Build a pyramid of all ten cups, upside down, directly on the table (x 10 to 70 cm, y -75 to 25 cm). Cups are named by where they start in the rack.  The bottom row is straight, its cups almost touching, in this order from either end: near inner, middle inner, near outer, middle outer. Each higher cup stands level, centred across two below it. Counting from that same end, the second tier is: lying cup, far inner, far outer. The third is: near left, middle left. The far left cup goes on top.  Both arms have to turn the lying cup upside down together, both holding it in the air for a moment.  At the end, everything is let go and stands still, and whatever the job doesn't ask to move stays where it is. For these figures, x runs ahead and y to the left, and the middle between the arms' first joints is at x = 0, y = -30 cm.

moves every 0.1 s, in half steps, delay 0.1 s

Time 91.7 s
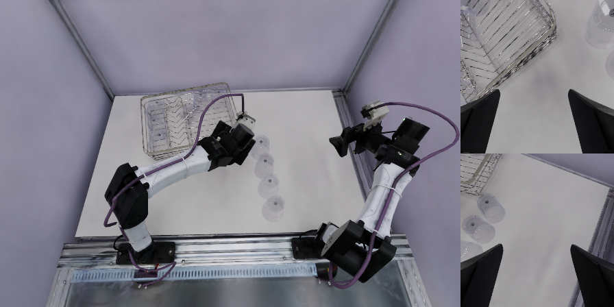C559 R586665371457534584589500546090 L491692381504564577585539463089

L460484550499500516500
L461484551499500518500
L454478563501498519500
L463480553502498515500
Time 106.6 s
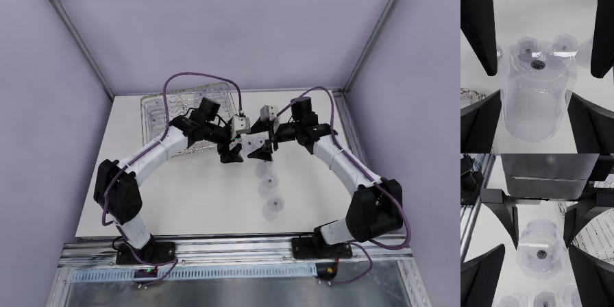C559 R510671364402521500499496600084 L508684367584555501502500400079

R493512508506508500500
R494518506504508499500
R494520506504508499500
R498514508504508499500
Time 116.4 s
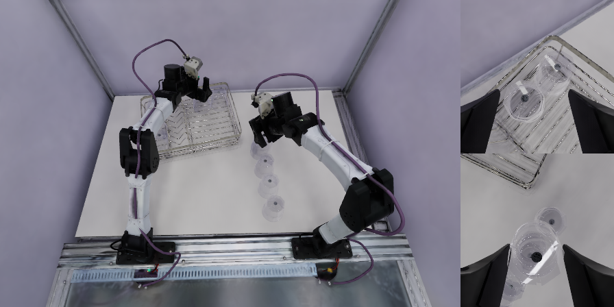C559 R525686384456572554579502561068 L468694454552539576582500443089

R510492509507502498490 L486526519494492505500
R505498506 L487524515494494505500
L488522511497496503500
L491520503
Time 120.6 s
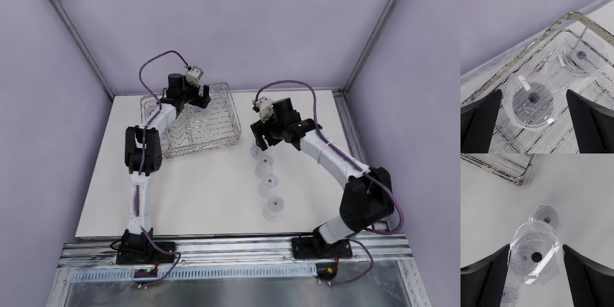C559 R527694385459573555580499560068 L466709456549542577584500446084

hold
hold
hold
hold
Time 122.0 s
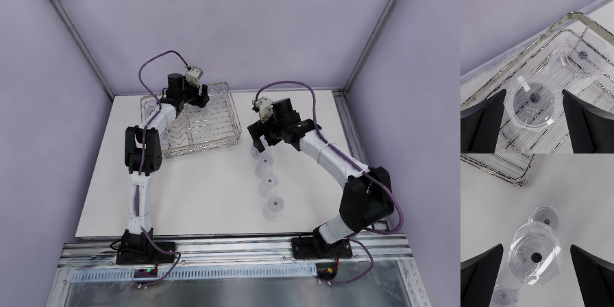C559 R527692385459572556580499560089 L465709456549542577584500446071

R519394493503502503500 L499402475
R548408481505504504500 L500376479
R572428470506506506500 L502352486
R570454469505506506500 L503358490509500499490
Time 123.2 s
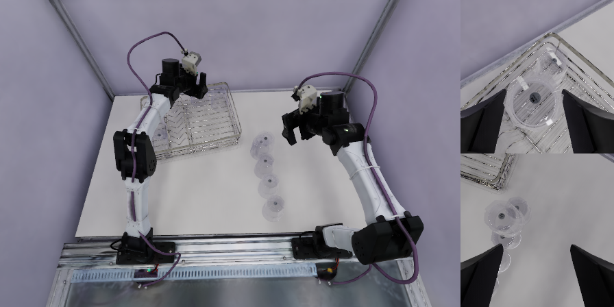C559 R552669380459558570586498551089 L467687444547546575585500447071

R556478475510498509500 L539448428510494495490
R550474471512496510500 L540428437517492493490
R550480467512492510500 L536420438519490491490
R565482463513496512500 L538428422517490493490
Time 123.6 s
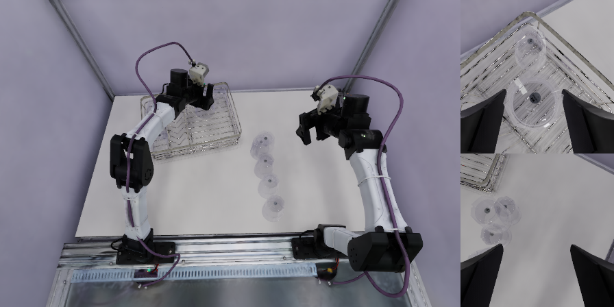C559 R563665379460551576588497548089 L473689432546549574585499448071

R554486468510496509500 L532432437515490492490
R543492467511492512500 L539432434515492492490
R543500467513490512500 L537436434515490492490
R559506466514492515500 L535448419513488491490
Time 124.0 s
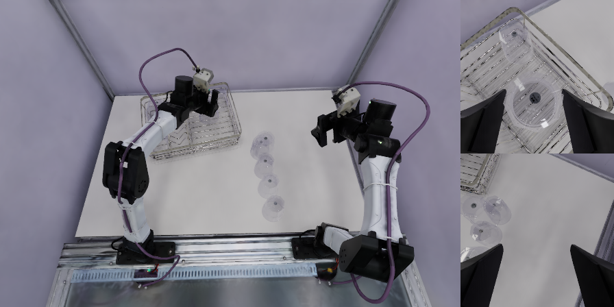C559 R573663376461546580589497545089 L478686423545548575586500449071

R549502471513494512500 L531450432511490491490
R528498477514490508500 L533444433513490491490
R516500482514488508500 L531444434514488490490
R522506482514490508500 L533452420511486491490
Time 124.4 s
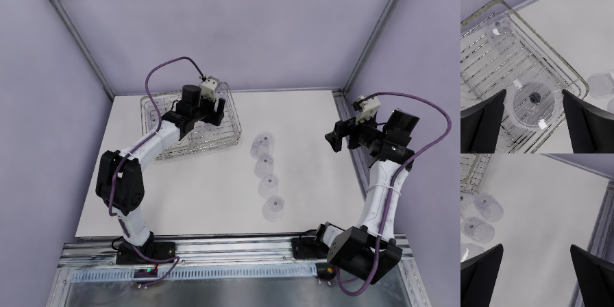C559 R583665373461540583590500543089 L483684411543548576587501450071

R524502484513494506500 L527454433511488491490
R507498490511492505500 L529452433511488491490
R492494493509490505500 L525454432511486491490
R489496495507490504500 L527462418509486492490
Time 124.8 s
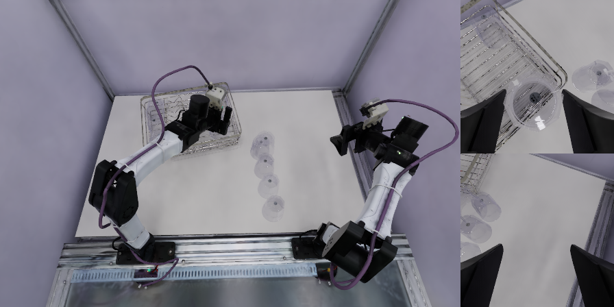C559 R587666371461537584591500542089 L489683400542547578588501452071

R492496493505492504500 L520462433509486492490
R494498494503494503500 L523462430507488490490
R495498494503496503500 L517468430507486492490
R495500494 L517476415504484493490
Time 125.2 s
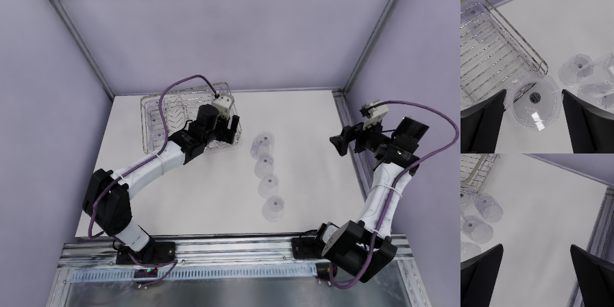C559 R587665371458535584589500545089 L495680390541545579588501453071

R497500497 L513476429504486495490
L516476426504486495490
L511478428504484495490
L510484417502482494490
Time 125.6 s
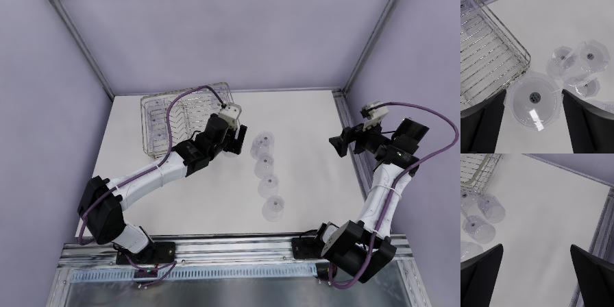C559 R586666371457534584589500545089 L500678379540544580589501454071

L507484429502484494490
L509484428502484494490
L508486431502480494490
L513488422501480496490
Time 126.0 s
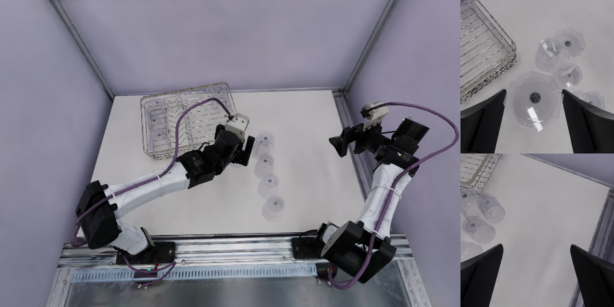C559 R586665371457534584589500545089 L505678368540544580589501455071

L510484434503482497490
L522486448504482495490
L535488467504478493490
L555492469505476491490
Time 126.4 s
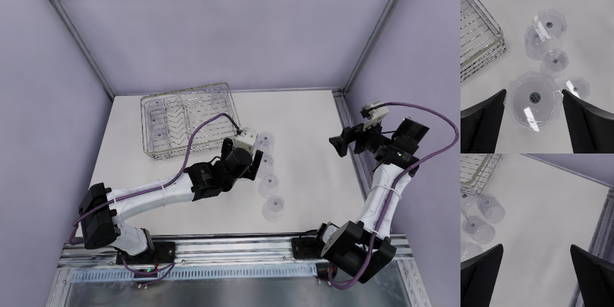C559 R586665371457534584589500545089 L511679357537545581591501458071

L545496476504480493490
L547508491504482495490
L538506512506482495490
L544502526506480494490
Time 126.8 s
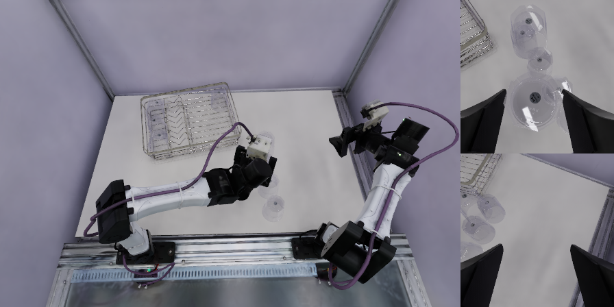C559 R586665371457534584589500545089 L521682354534546582592501461071

L544504522506484494490
L531494516506486494490
L523486513507488492490
L521480515507488492490
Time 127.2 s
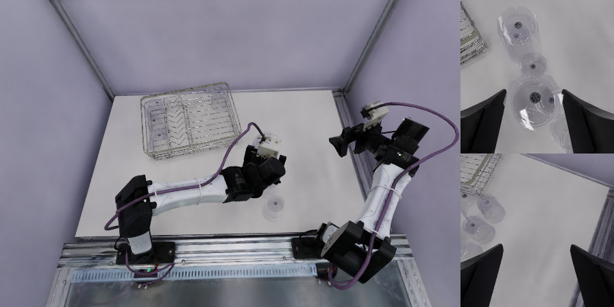C559 R586665371457534584589500545089 L527686357531546583593502464071

L519482514507488492490
L517486512506488494490
L512490510506488494490
L510488509506488494490
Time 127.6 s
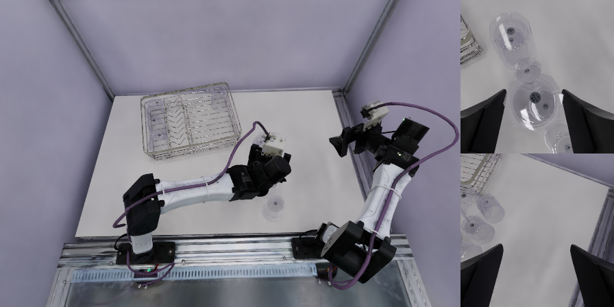C559 R586665371458534584589500545089 L531687358531546583594501465071

L509486511506490494490
L512484510506490494490
L508480509506490494490
L505480504506490494490
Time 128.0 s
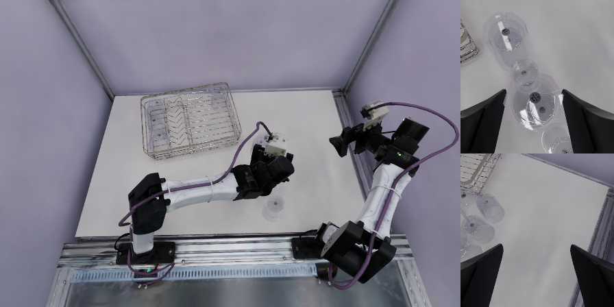C559 R586665371458534584589500545089 L533688359530546584594501466071

L497478503508490494490
L495478503507490496490
L495480503507492496490
L495480503506492495490
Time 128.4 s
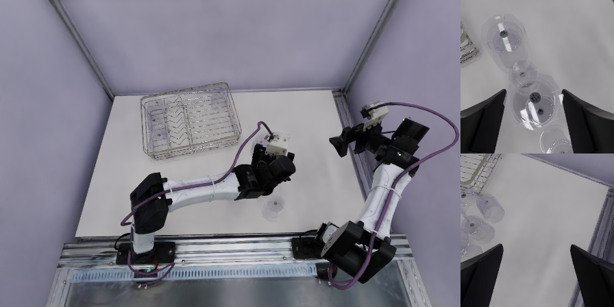C559 R586665371458534584589500545090 L533688359530545584594501466071

L495482503506492495490
L498484499504494495490
L501486498
L501490496
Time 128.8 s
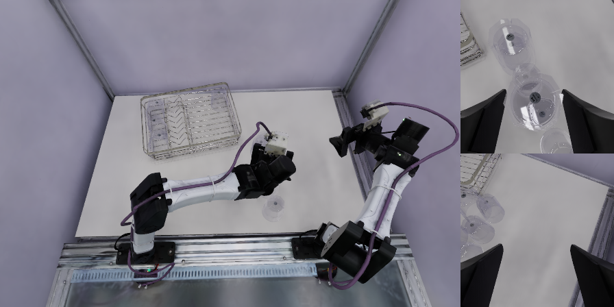C559 R586665371458534584589500545090 L532687360527543586595500470071

L501494498
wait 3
L500506508
L497514516
L497520522
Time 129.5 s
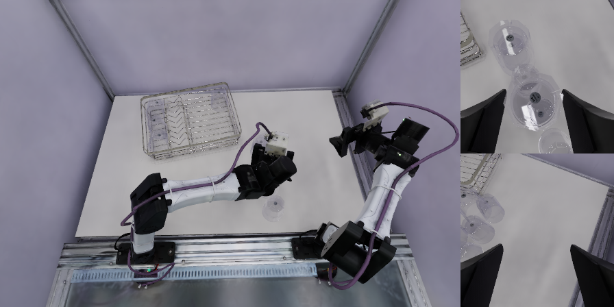C559 R586665371458534584589500545090 L533686360527542586596499470071

L500524521
L496534520
L493544517498504506490
L494554513497504510490
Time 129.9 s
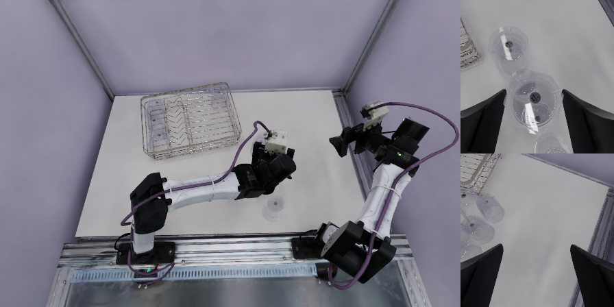C559 R586665371458534584589500545090 L534685362528540587596496471071

L495558511497504510490
L497552511495504509490
L495552511495504509490
L493552510495504511490
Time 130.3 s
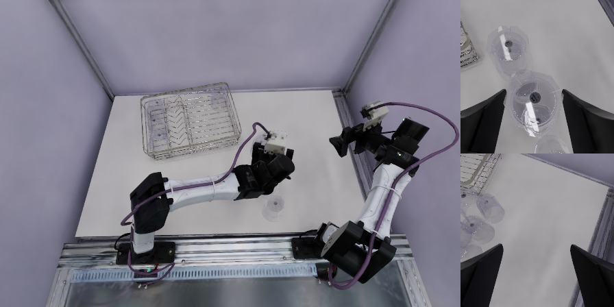C559 R586665371458534584589500545090 L534686362528539587596496471071

L493550508495504511490
L494548506495504511490
L494548506495504511490
L492544506495504511490
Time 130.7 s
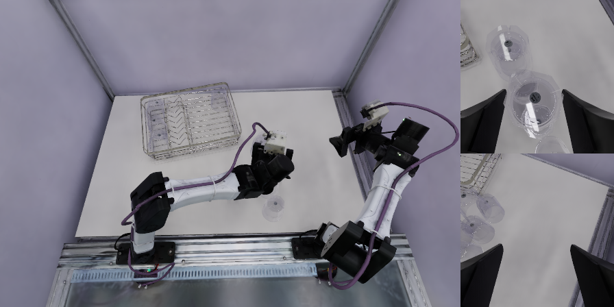C559 R586665371458534584589500545090 L534689363528540587595497470071

L495530503498504508490
L500508500
L502496499
L501496498
